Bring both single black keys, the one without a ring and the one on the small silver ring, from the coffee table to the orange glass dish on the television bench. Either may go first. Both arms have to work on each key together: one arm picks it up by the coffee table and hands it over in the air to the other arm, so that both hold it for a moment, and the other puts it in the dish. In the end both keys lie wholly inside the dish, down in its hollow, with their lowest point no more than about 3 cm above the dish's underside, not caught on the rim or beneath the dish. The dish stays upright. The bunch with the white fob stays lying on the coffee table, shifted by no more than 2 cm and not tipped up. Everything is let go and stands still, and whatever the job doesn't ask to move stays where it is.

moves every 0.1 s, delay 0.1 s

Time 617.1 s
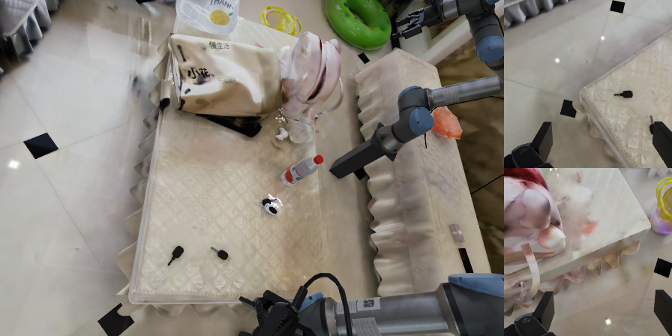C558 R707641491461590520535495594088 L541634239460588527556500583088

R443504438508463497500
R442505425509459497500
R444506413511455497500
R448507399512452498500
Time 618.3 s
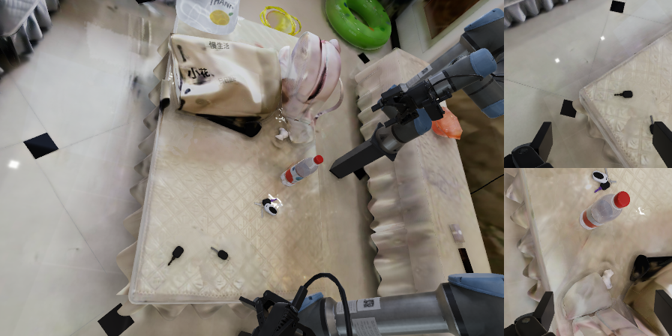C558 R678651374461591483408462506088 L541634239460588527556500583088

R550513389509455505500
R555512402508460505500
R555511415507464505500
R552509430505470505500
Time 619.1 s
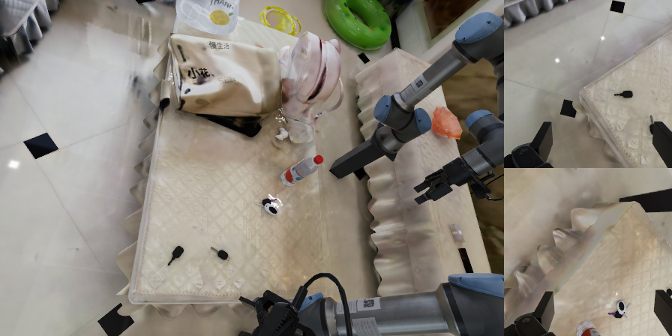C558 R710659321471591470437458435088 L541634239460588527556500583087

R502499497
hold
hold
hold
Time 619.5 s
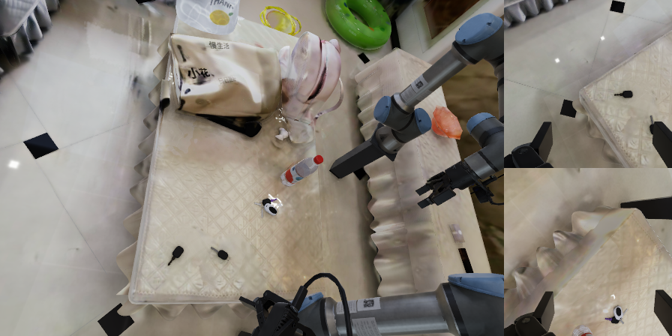C558 R711659320471591470438458434088 L541634239460588527557501582087

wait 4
L497504501499502500500
L490514504497508499500
L479530510493516498500
L470548517489525497500
L466565527486532496500
L467580536485538496500
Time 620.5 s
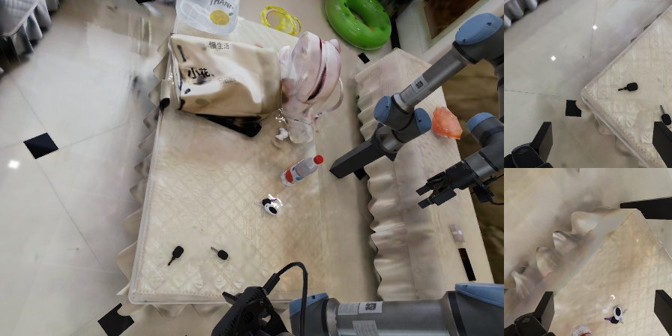C558 R711659320471591470438458434088 L531649245470592525577508564087

L472594545484542496500
L482604551483545496500
L494609555483546495500
L506609556484547495500
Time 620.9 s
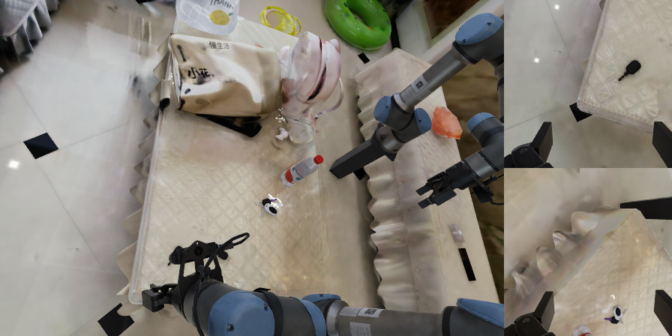C558 R711659320471591470438458434088 L524684262487598517599511512087

L516605552486544495500
L524595544487540496500
L527581535489534497500
L524562525492527497500
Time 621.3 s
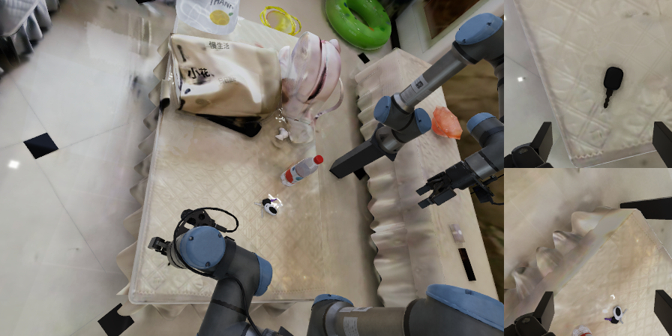C558 R711659320471591470438458434088 L530719279498600504592504460087

L517539515495517498500
L508517506498507499500
L503505501
hold
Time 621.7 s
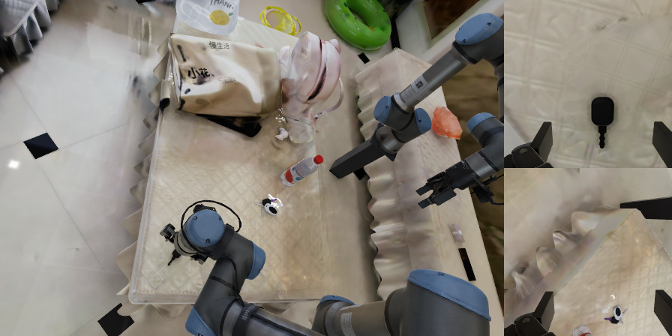C558 R711659320471591470438458434088 L535729283500600500585500447087

hold
hold
hold
L500504498500500500460
L500508496500500500460
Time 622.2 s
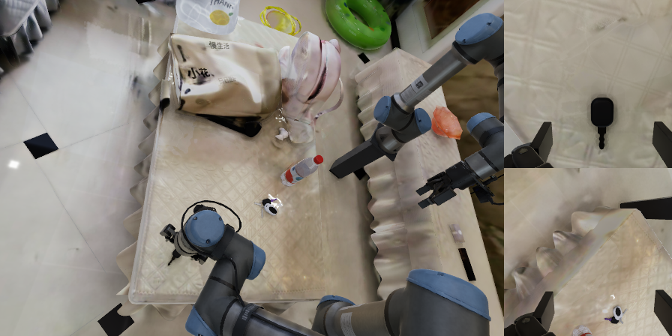C558 R711659320471591470438458434088 L535729283500600500585500447087

L501512496500500500460
L501513496500500500471
L500514498500500500486
L500514499500500500495
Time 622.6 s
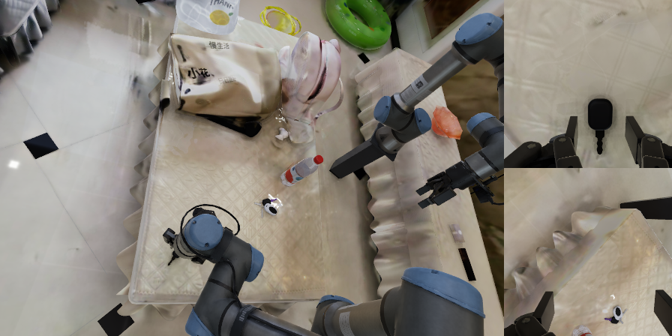C558 R711659320471591470438458434088 L535734281500600500585500447040

L500514500
L501514500
L500511500
L500508500
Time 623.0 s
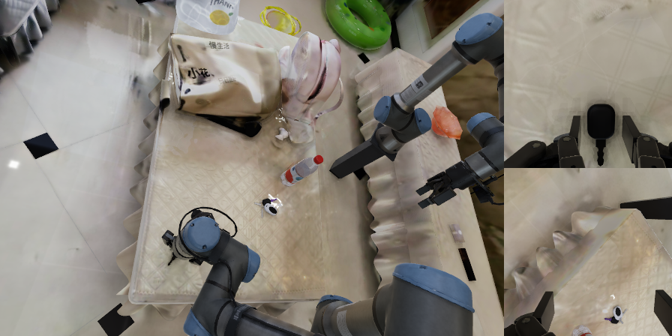C558 R711659320471591470438458434088 L535739281500600500585500447040

L500503500500500500460
L500501500500500500460
L500500500500500500462
L500500500500500500474
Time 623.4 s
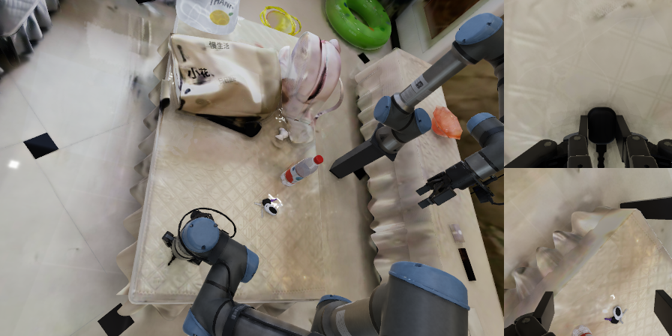C558 R711659320471591470438458434088 L535740281500600500585500447026

L500500500500500500474
L500500500500500500474
L500492500
L500484500
L515470504503504501490
L530462507506509502490
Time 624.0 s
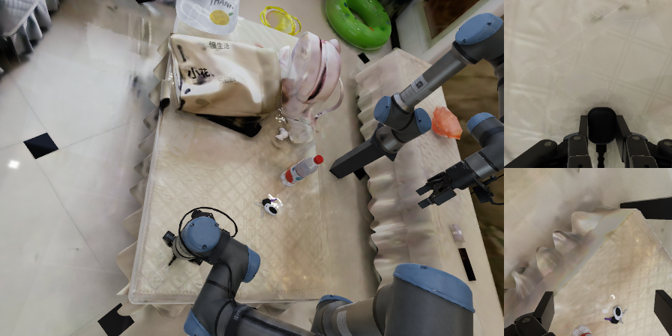C558 R711659320471591470438458434088 L536735281500600501584500446026

L537465508507511503490
L531474506506509503490
L517487504503505501490
L507494502
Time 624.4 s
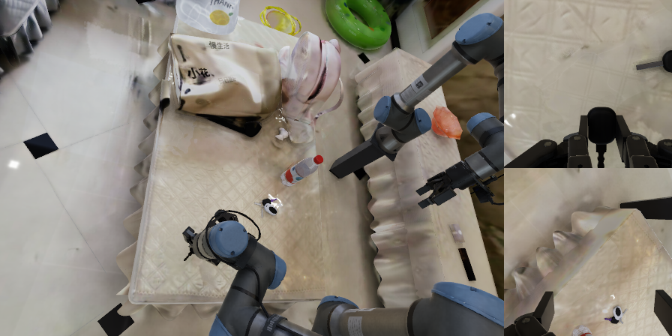C558 R711659320471591470438458434088 L547725283497600508578507437026

hold
hold
hold
L502499505501502501490
L510496519504506503490
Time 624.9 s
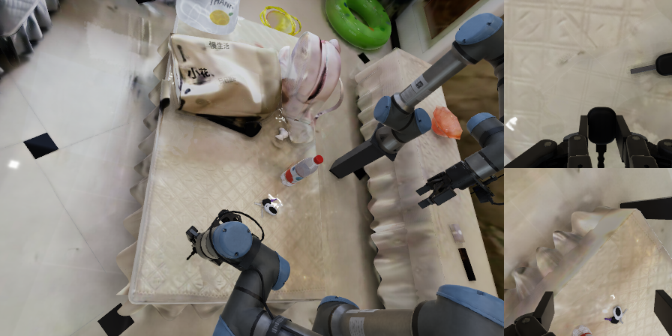C558 R711659320471591470438458434088 L547725284498600508577507437026

L524492539507513505490
L540486558511521508490
L558480573514528510490
L578474581517533511490
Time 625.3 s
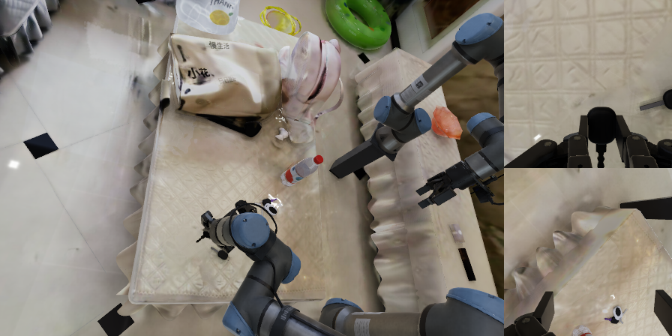C558 R711659320471591470438458434088 L560721302493597522560522423026

L599468584520537512490
L620461579522541512490
L639455569525544512490
L595469540516530507490
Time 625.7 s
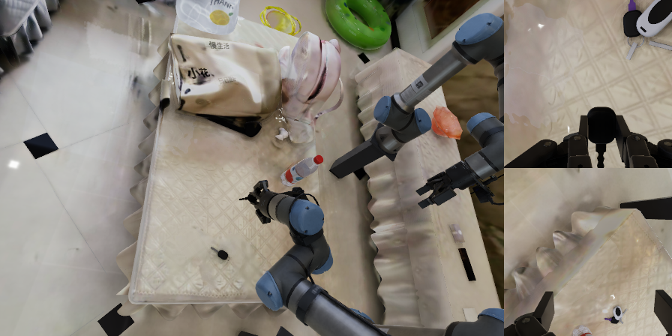C558 R711659320471591470438458434088 L594710328495589546519546414026

L603468527517530506490
L621461517519534506490
L609465513518530506490
L607464497518529505490
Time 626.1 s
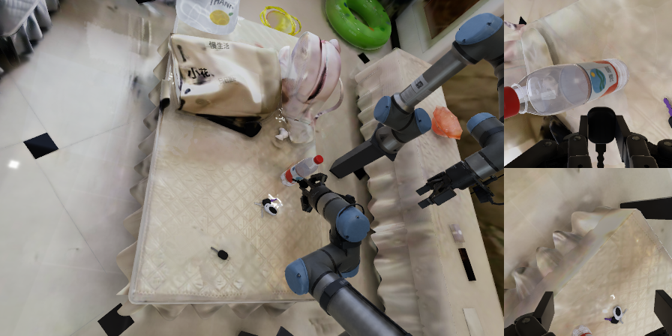C558 R711659320471591470438458434088 L642694339515573567475568431026

L617461483520532504490
L605465483517528504490
L593468473516526503490
L593466462517526502490
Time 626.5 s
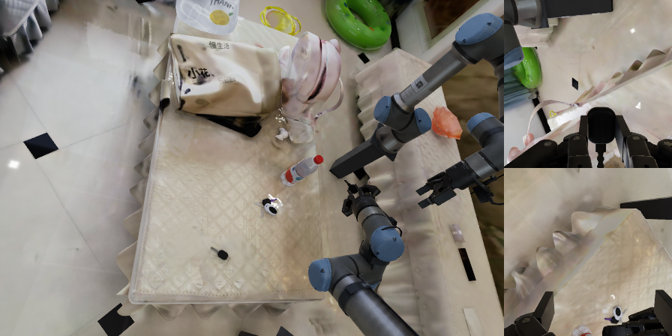C558 R711659320471591470438458434088 L674684334533561572454577456026

L617458444521534502490
L591465445518527501490
L565475454514520500490
L539484470509512500490
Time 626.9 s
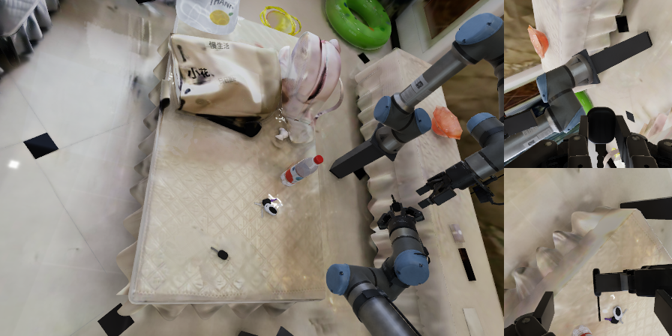C558 R711659320471591470438458434088 L707672317557546568444582491026

L517493486503505500490
L504498496
hold
hold
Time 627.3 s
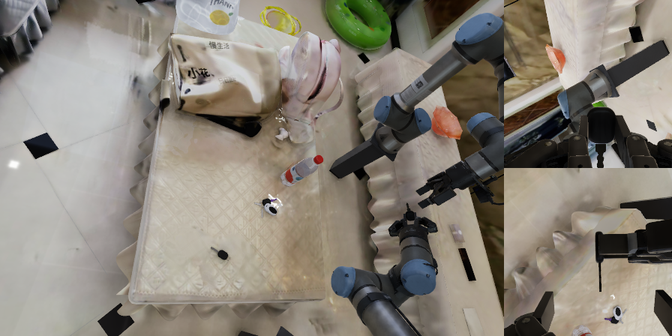C558 R711659320471591470438458434088 L714669311562543566443583499026

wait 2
L502492502
L505486505
L507479507
L508478507
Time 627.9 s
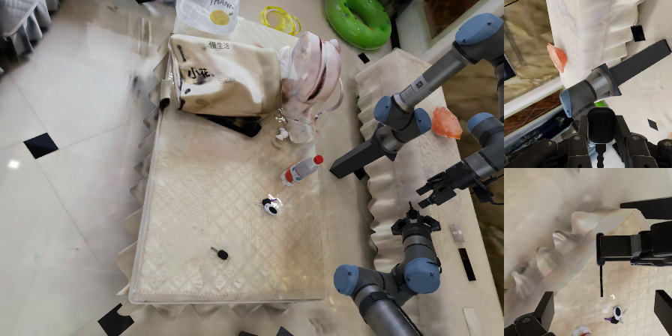C558 R711659320471591470438458434088 L716665313562543566444583499026

L506482505
L504488504
L501495502
L501497501
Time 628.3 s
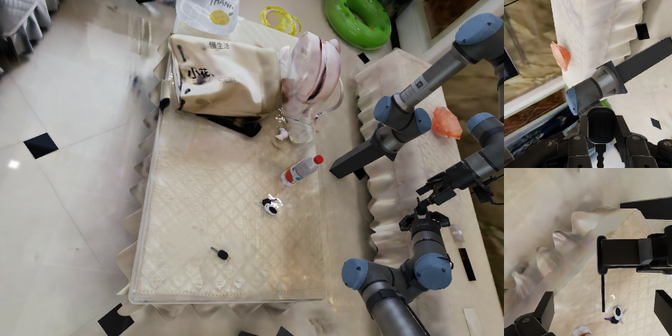C558 R711659320471591470438458434088 L717660315562543566444583500026

hold
hold
hold
R500500500500500500460
R500500500500500500460
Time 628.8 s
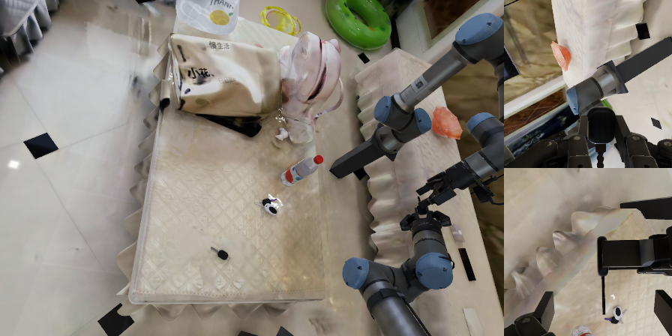C558 R711659320471591470438458434087 L717660315562543566444583500026

R500500500500500500460
R500500500500500500460
R500500500500500500460
R500500500500500500460
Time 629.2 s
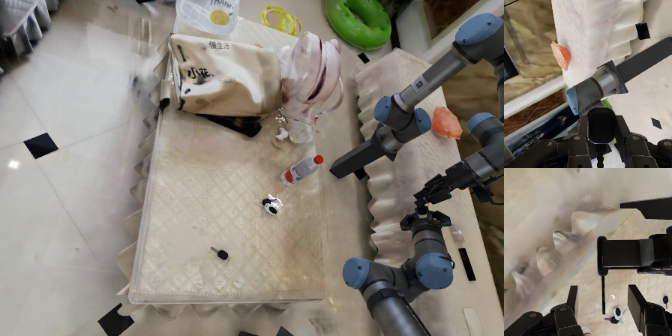C558 R711659320471591470438458434037 L717660315562543566444583500026

R500500500500500500463
R500500500500500500479
R500500500500500500493
hold
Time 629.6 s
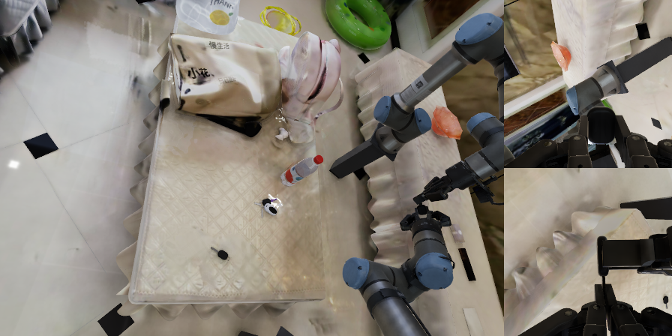C558 R711659320471591470438458434003 L717660315562543566444583500026

hold
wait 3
L500500500500500500516
L500500500500500500516
L500500500500500500516
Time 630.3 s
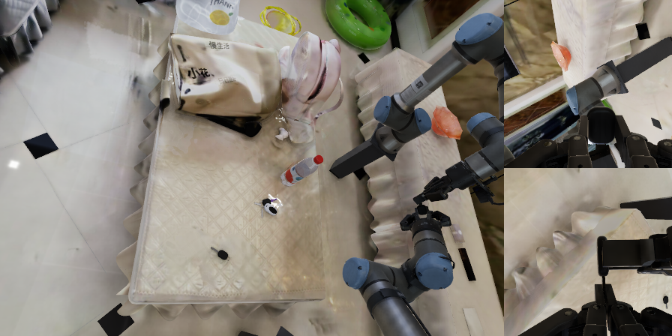C558 R711659320471591469438458434003 L717660315562543566444583500033

L500500500500500500509
L496496496
L492491493
L479482485
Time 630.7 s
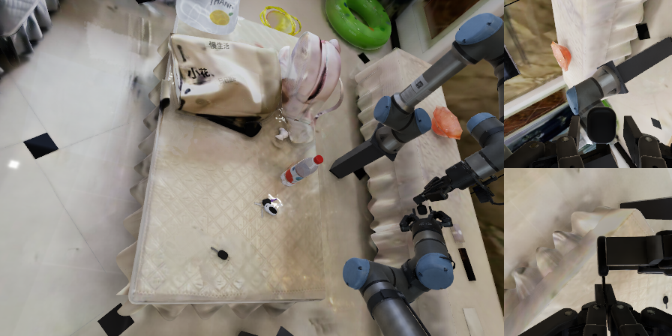C558 R711659320471591469438458434003 L717659314562543566444583500042

L470476482499499501500
L460471480494497503500
L457470483490494504500
L460473487490494504500
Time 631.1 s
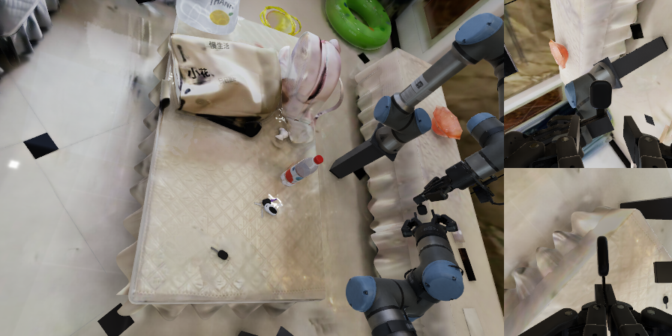C558 R711659320471591469438458434003 L704649307558549565441581492042

L466478491493495503500
L481488496496498502500
L492494499
hold
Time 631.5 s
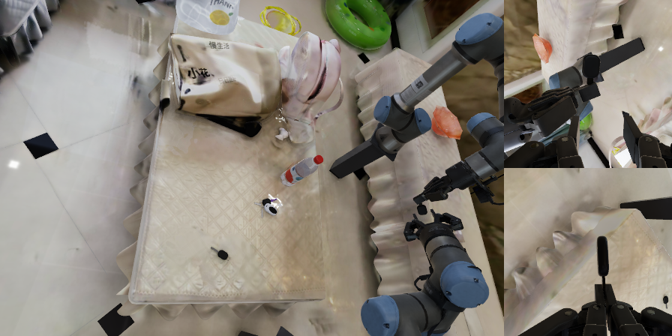C558 R711659320471591469438458434003 L695643305554555564440578484042

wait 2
R502501498
R509502494500498500498
R519504488500496500498
R531506482500494500498
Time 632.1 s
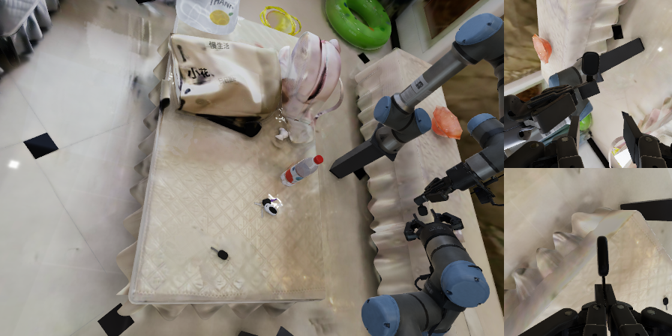C558 R713659319472591469439458433003 L695643305554555564440578484042

R542507477500492500498
R553509473500490499498
R564511471500488499498
R575513470500487499498
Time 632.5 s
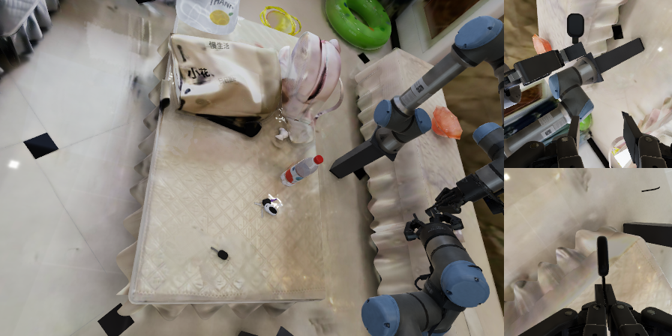C558 R731662309476591466447459426003 L695643305554555564440578484042

R585515472501485499498
R594516475501483499498
R603517480501482499498
R612518487501481499498
